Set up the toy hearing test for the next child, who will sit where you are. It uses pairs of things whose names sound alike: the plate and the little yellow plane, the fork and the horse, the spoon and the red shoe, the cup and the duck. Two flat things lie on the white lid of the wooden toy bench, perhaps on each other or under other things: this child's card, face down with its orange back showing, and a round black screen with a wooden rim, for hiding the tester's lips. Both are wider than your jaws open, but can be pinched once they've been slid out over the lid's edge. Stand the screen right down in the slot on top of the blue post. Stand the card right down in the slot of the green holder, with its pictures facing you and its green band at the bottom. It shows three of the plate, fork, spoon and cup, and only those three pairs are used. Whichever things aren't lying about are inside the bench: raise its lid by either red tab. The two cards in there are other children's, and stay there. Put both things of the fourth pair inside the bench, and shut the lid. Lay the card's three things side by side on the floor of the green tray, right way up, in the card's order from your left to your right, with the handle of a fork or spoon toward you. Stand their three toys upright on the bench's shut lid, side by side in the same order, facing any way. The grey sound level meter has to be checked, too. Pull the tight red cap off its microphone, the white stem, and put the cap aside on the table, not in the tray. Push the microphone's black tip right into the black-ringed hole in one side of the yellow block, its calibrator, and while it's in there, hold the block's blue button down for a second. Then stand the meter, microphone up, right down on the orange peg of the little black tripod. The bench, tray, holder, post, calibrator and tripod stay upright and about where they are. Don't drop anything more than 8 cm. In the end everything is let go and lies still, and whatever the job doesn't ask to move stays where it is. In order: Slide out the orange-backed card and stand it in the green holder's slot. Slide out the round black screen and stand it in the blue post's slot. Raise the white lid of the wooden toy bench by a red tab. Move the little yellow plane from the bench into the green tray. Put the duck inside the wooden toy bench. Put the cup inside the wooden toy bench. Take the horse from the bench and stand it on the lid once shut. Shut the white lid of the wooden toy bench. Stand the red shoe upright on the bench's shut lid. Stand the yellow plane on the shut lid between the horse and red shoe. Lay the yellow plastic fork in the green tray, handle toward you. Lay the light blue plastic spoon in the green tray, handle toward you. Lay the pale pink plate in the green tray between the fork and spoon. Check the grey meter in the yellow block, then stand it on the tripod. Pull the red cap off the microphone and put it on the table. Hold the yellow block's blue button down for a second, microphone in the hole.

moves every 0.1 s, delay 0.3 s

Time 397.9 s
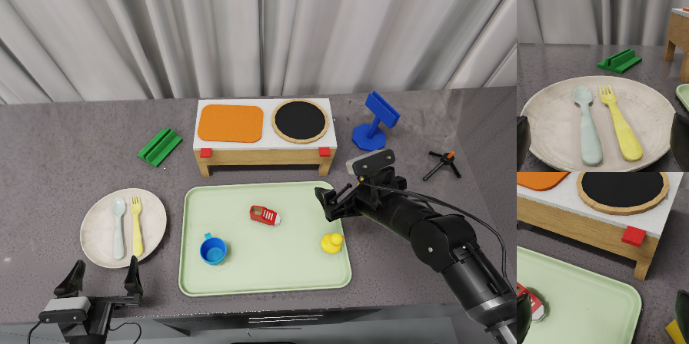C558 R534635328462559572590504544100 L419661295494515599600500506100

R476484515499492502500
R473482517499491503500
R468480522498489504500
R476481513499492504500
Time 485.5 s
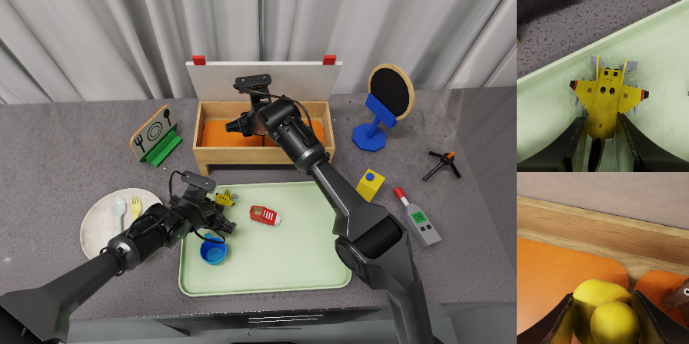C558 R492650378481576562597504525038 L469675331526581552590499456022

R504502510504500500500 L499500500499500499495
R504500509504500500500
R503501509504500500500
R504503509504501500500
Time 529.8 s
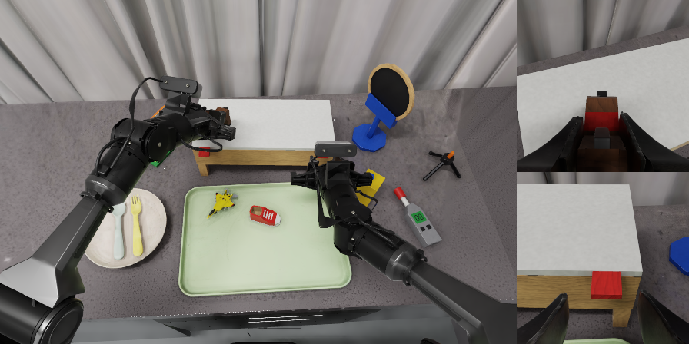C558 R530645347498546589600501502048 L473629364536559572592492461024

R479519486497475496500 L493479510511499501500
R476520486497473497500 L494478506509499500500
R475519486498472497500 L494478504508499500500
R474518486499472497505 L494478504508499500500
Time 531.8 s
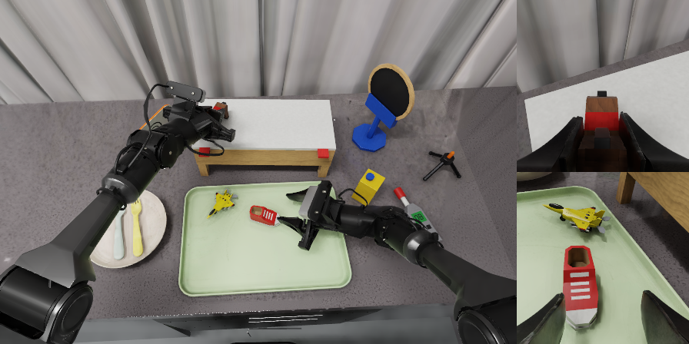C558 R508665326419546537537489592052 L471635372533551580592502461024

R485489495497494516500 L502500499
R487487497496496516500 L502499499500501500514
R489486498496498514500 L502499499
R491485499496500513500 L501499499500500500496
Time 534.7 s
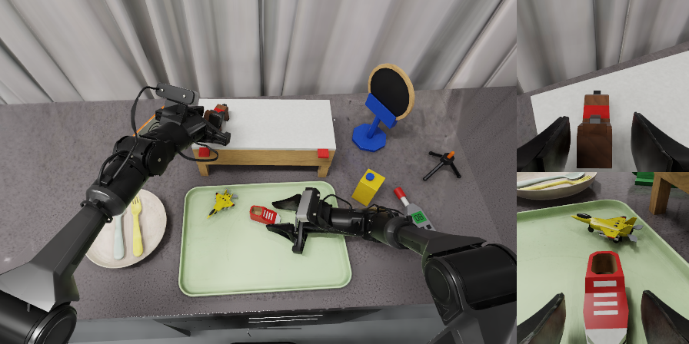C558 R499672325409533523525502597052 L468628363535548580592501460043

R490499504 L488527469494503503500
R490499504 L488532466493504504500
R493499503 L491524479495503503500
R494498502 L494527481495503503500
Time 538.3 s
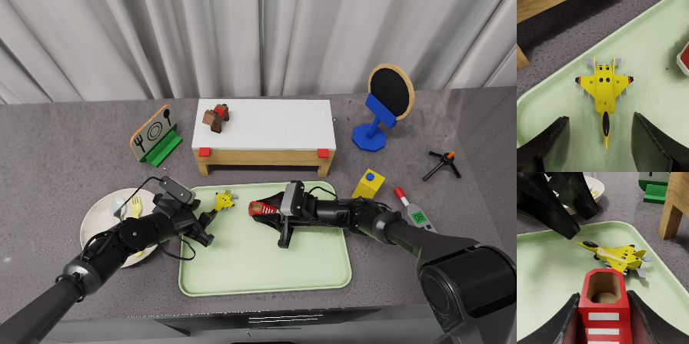C558 R493666326408533521522501598030 L464667326544570556579501438043

R503498506500503499500
R502501506
R502502506
R502502506
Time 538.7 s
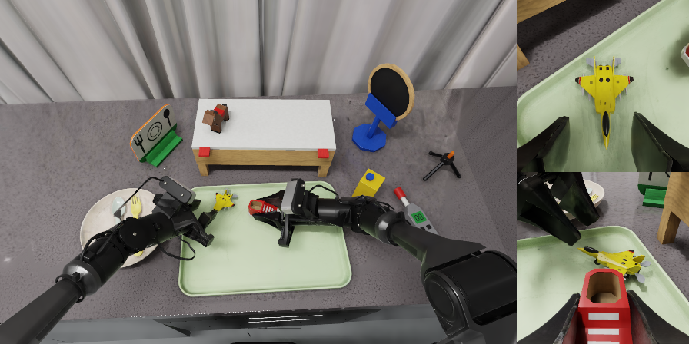C558 R493663325408534521522500597030 L464667326544570556579501438043

R502502505
R502501505
R501501504
R501500503
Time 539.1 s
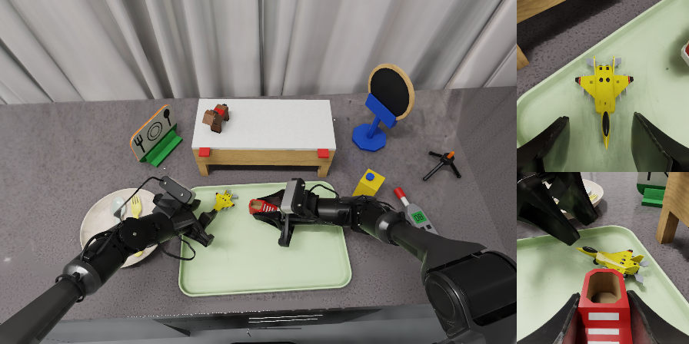C558 R493664326409534522523500597030 L464667326544570556579501438043

hold
hold
hold
hold
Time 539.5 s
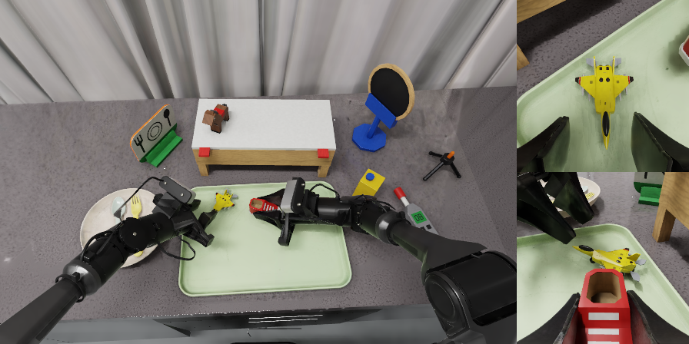C558 R493664327409535522524500597030 L464667326544570556579501438043

hold
R504494501500502501500 L501503501499499500500
R508488503500503501500 L503505503499498500500
R516477505500506500500 L505508505
R521469506500509500500 L507508507501497500500
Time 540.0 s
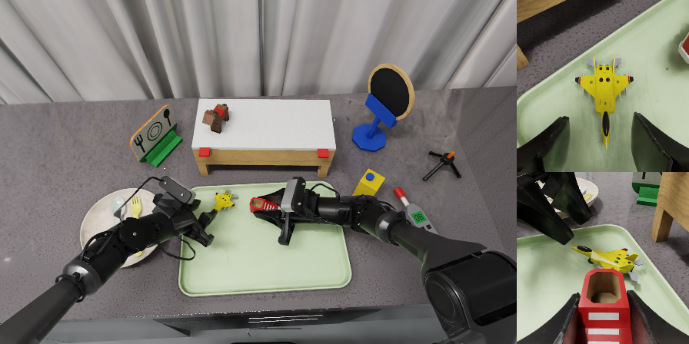C558 R494664327409534523525500597030 L464667326544570556579500438043

R522469505500508500500 L506507508502497500500
R522469508500509499500 L506505509502497500500
R523470511500510499500 L505505509
R525470513500511499500 L505504509
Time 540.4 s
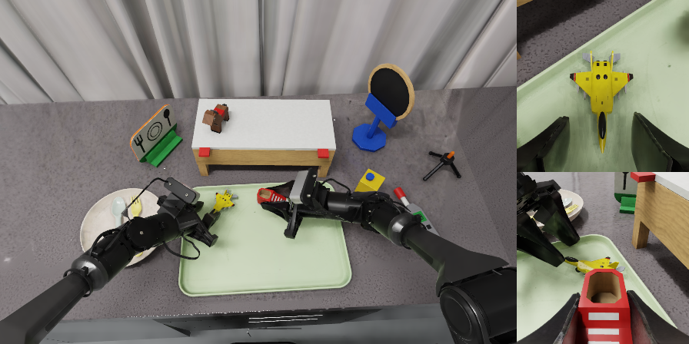C558 R499656329411533530532501595030 L466670327543572555580499439043

R525472519500513499500 L505502509
R525474525500514499500 L505501509
R525476528500515499500 L506500510
R524480534500515499500 L505498509
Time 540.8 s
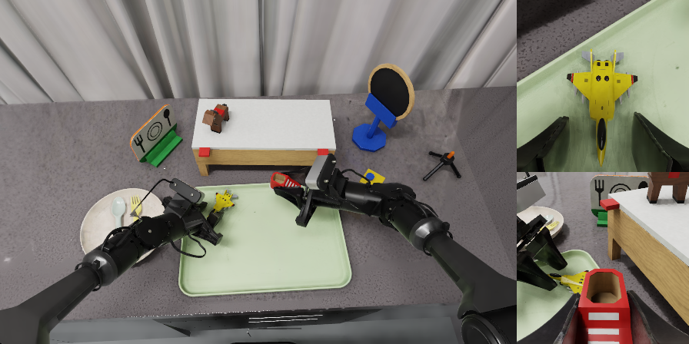C558 R507643333414532541543501590030 L467674329542572555581498441043

R523484539500516499500 L505497508
R522487542500517499500 L504495506
R520496547499517498500 L504494505
R518501551499517498500 L503493504
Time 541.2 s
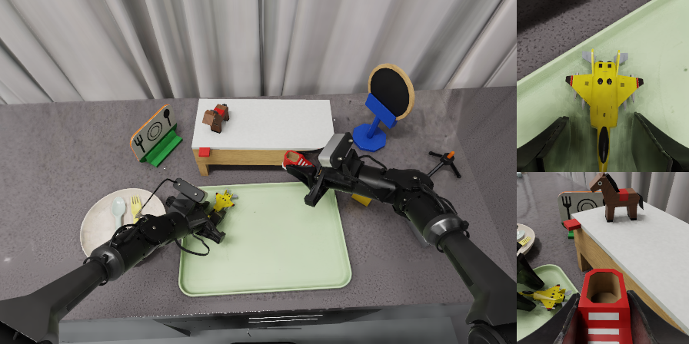C558 R512635341419531550553500585030 L468676330541572555581498442043

R517503552499516498500 L503493503
R515505551500516498500 L503493503502501500495
R513505551500516498500 L503493503502501500495
R512505546501515498500 L503494502502501500491
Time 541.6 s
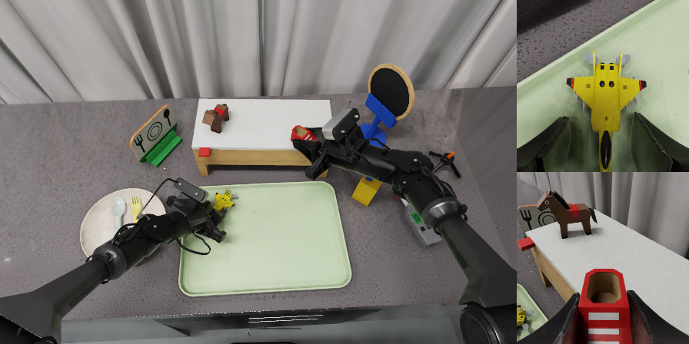C558 R517632356428531562566501575030 L468677331541572556581499442043

R511502539501513499500 L502496501501501500491
R510500532501511498500 L501497500501501500491
R508497522502509499500 L500498501501500500491
R506495513502507498500 L500498500500500500491
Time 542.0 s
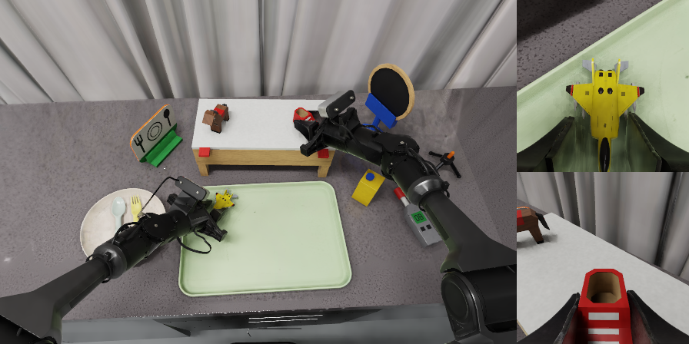C558 R518635370435533569574502568030 L469676331541571556581500441031

R506495507503505497500 L500498500500500500491
R506493505503505497500 L500499500500500499491
R506493505503504497500 L500499500500500499491
R506493505503504497500 L500499500500500500495
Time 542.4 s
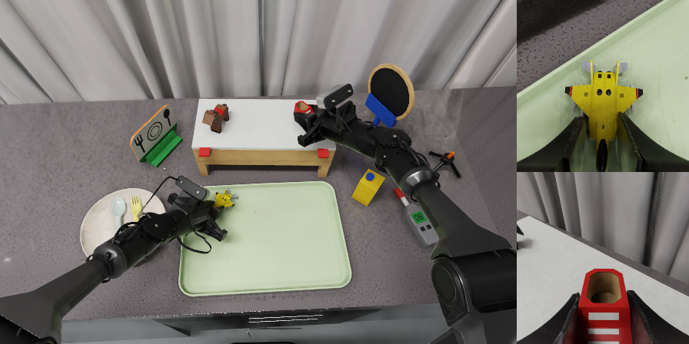C558 R519636374438533571576505565030 L469676332541571557581500441020

R505497504503504497500 L499500499500500500495
R504502502502503498500 L499500499500500500495
R502509500 L500497499500500500505
R501515499 L500496499
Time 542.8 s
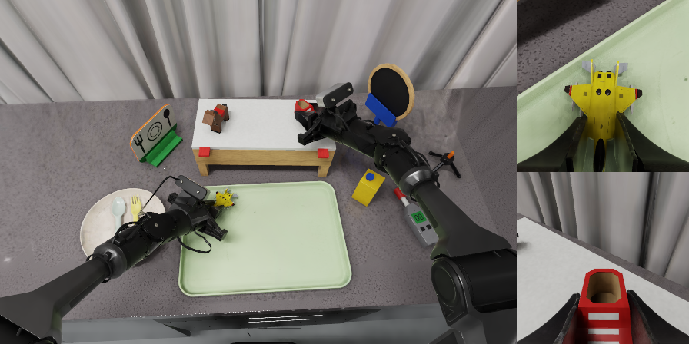C558 R520636375440533573578503563030 L469675332541571557581500441019

R501516499 L500490500
R500516500 L502485500
R500513499 L501486501
R499509498 L500487501
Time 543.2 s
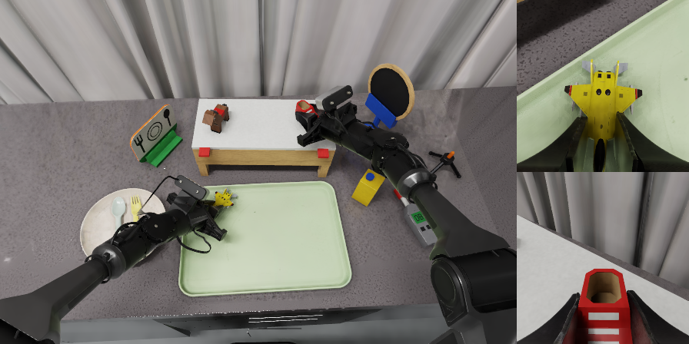C558 R520638376442532575579501561030 L469674331541571557581500441019

R498506498 L499488502
R498505498 L499487503
R498506498 L498488504
R498506497 L498489504
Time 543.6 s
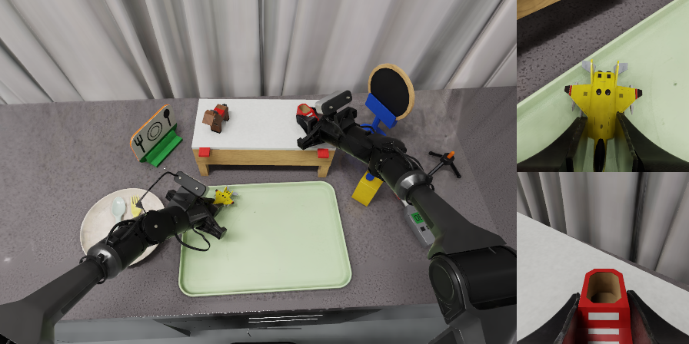C558 R521641376443532576580500560030 L469670331542572555580499440019

R498505497 L497489505502498499500
R498505497 L497488506503498499500
R498504498 L497490506503498499500
R498504497 L498493506503498500500
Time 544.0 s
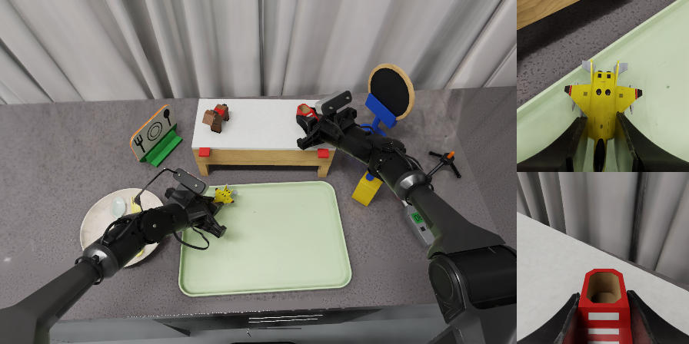C558 R521641376443532576580500560030 L469668330542572555580499440019

R498503498 L498495506502498500500
R498502498500498500514 L498496506
R498501498 L499496506
R498501498500498500496 L499496506502498500500
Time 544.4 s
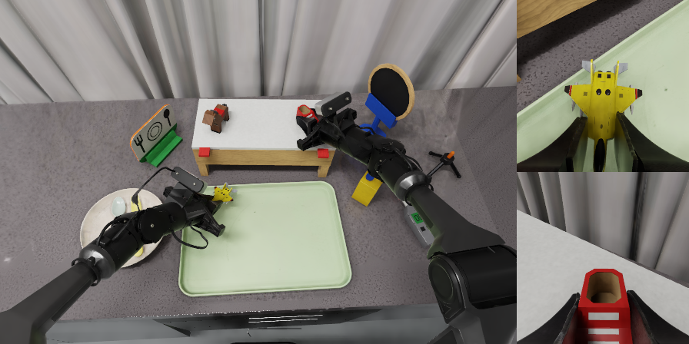C558 R521642376443532576580500560030 L469666330542572555580499440019

R499501499500499500491 L498497506
R500501500500500500495 L499497505
L499498504
L499499503
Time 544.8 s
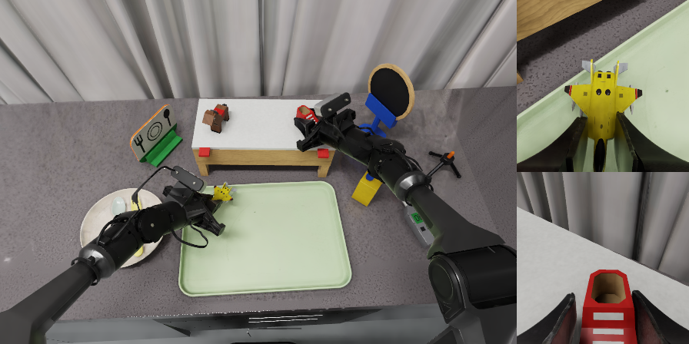C558 R520642375442532575579500561036 L469666331542572555580499440019

hold
R500501500500500500517
R500500500500500500517
R500500500500500500508
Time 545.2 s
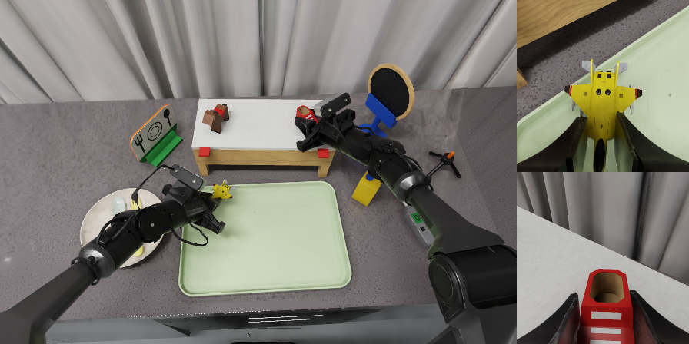C558 R520642375442532575579500561033 L469665332541571557581500441019

hold
hold
hold
hold
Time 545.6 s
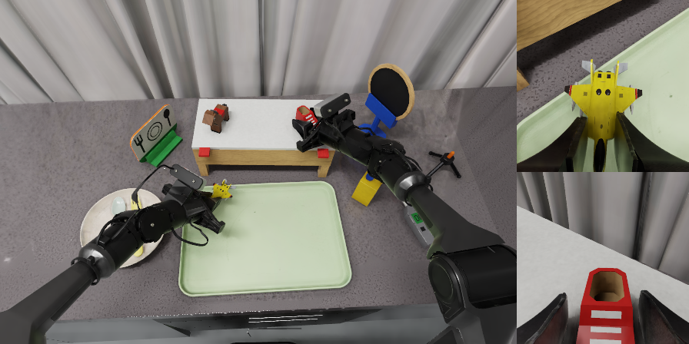C558 R520642375442532575579500561049 L469665332541571557581500441019

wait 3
R503499499 L503496501
R505498498 L506491503500499499500
R508497494 L509477503500498499500
R510495491 L511466501500497499500
R508492490 L509468499499497499500
R509488488501501500500 L505464496500496499500
R510487486 L503459493500495499500
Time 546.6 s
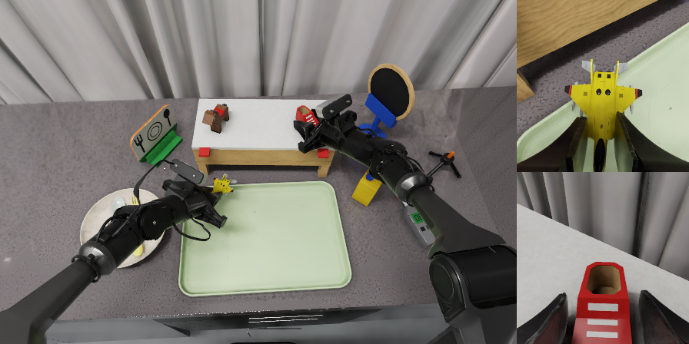C558 R522643374442533574579501561049 L470660334540570559583500444019

R512487484501502499500 L502453492501495499500
R510490489 L501465494501496500500
R512491485502505499500 L503465498501496500500
R515493481503508498500 L506463502501495500500
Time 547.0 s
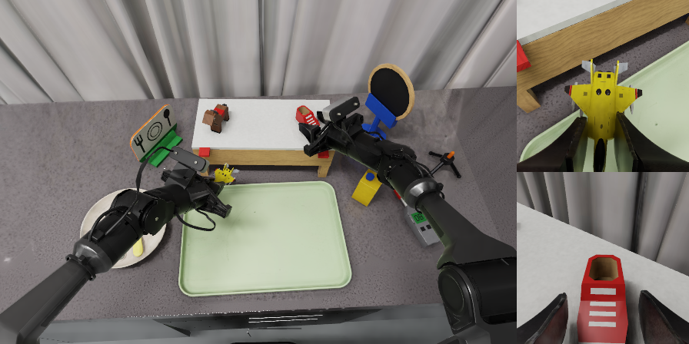C558 R525640370442532575580501561049 L472648334537571560586499449019

R518493478503510497500 L507458504502494500500
R522495476503513496500 L512466514501494500500
R524498472502515495500 L517475523501495500500
R524502472502516494500 L519482527501495501500
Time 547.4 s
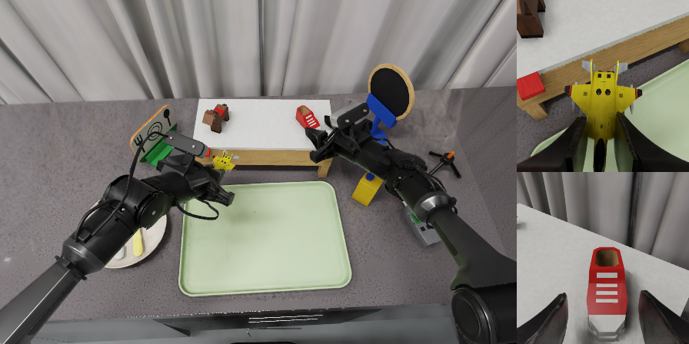C558 R528638365446532578582500557049 L473637334535569563588498453019

R525504471500516493507 L521489530501496501500
R526505470498515493507 L522492532501496501500
R526505469497514493500 L522494534502497501500
R517506479498508494500 L515494523502498501500
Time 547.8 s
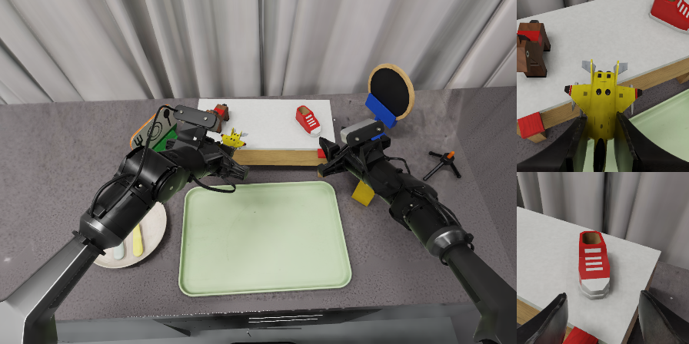C558 R536636354463531588591493541052 L480629344531569565591497459019

R517507478496507494511 L513494521502498501500
R519509474494507494511 L515492524503498501500
R523509468492508493506 L518491528504498501500
R517509478493505493500 L512490519503499501500
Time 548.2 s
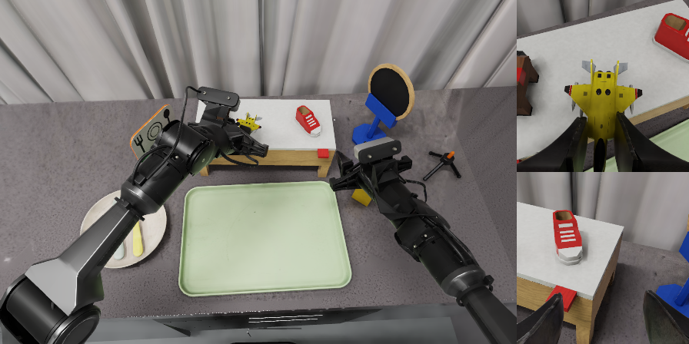C558 R544635345477534591596491527061 L487631354529570565593497462019

R515510478492503494511 L509490515503499501500
R516509476492503496510 L509487515504499501500
R521508472491504496505 L511486518504499500500
R516507482493503495500 L507485512504499500500
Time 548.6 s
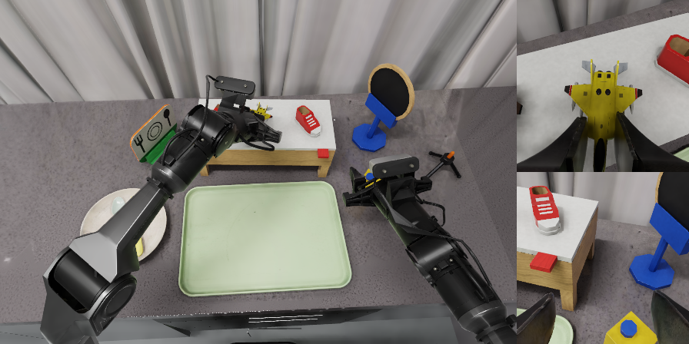C558 R552636334488542590598491517072 L493634363527571565593497464019

R517507481493503496511 L502484506504499500500
R520506479492504498511 L500481502504499500500
R524506474491505499505 L500479502505499500500
R517506484493503498500 L499478500505500500500
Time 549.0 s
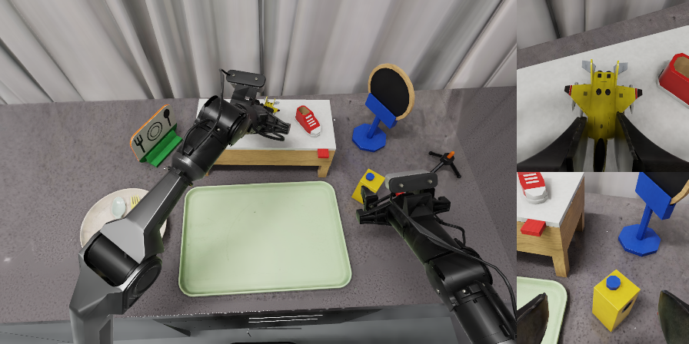C558 R557637325492549587599493513079 L497636369527571565594497465019

R517505484494504499510 L497477497505500500500
R521503480494506500510 L496476496505500500500
R519503483494506500505 L496475495505500500500
R515503489495504500500 L496476495505500500500
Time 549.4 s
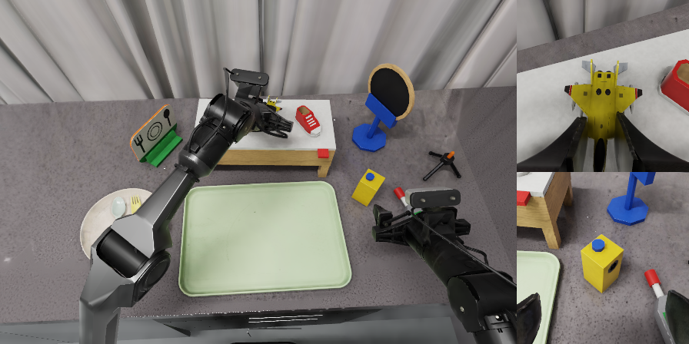C558 R563639314495557582600498507092 L498638371526571565594497465019

R513502495497504500500 L495476495505500500500
R510501501498502499500 L496477495504500500500
R508501506 L497481496503500499500
R507502509498501498500 L498494498
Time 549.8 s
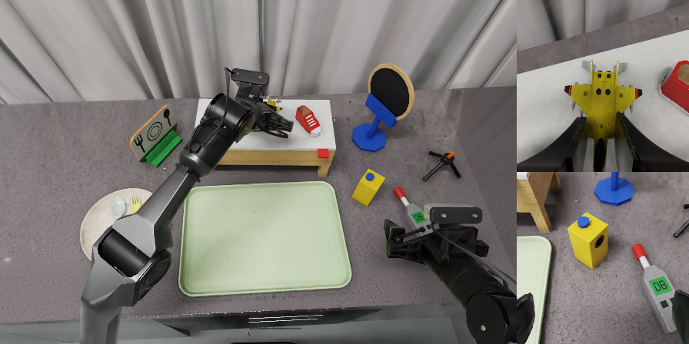C558 R568638306498560580600502501096 L498636371526571566594498465019

R507502510499501497500 L499505499500500501500
R507502510 L501516501
R508502510499502498500 L502521502499500501500
R507502510 L503520503
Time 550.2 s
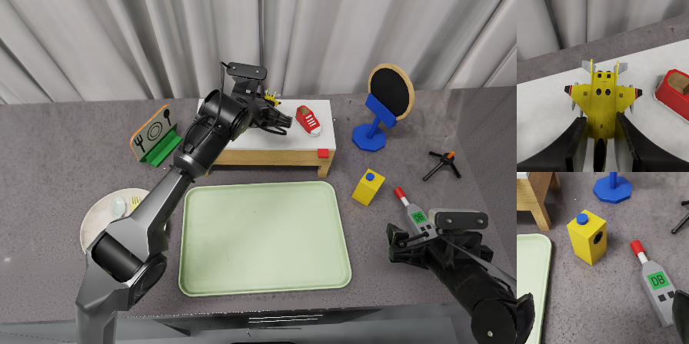C558 R568638305497560580600502502096 L497632370526569567594498465019

R506501508 L503515503499500500500
R504500505 L502511503
R502500502 L502510502
L502512502
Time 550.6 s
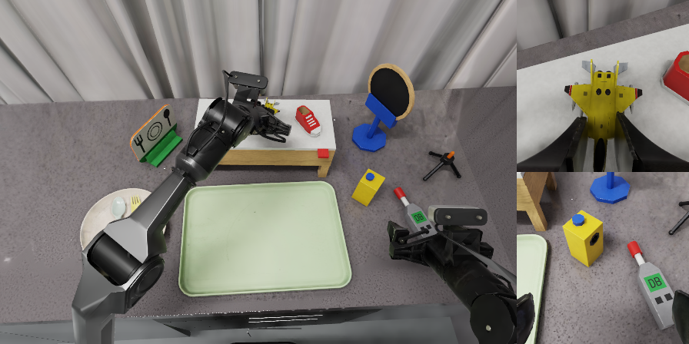C558 R569639306499561579600501501096 L497638370525571566594500465019

L502512502
L502508503
L502506503
L502506502
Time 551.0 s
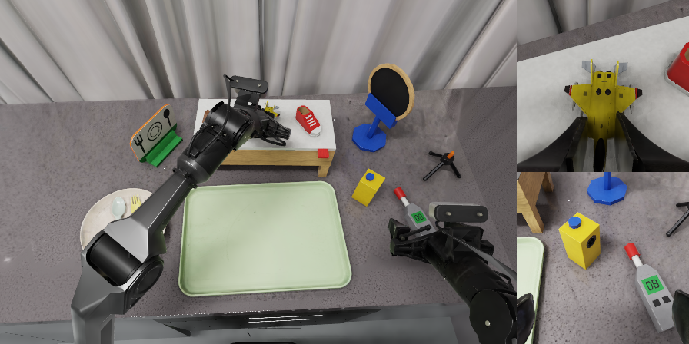C558 R569639307500561579600501500096 L497641370524572565594500465019

L501505502
L501504502
L501502502
L501502502
